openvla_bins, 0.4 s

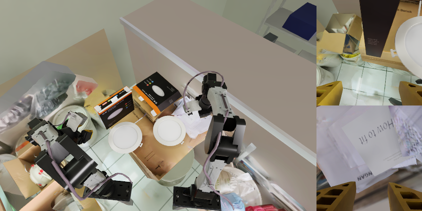R 217 28 920, -5 41 91, -26 -89 38, 34. L -346 107 831, 41 -14 90, 81 50 -29, 61. Camera 890, 3 -53 -84

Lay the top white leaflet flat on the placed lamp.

128 128 128 128 127 128 95 128 128 128 128 128 128 167
